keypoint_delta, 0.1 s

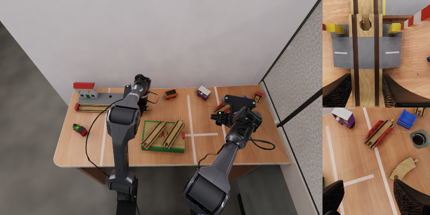R 280 722 360, 10 89 45, 98 0 -22, 67. L -104 888 516, -13 99 1, 4 0 100, 39. Camera 921, 0 86 50, 100 0 0

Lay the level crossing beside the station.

R500500500504500499495500501 L500504498500500490500500514
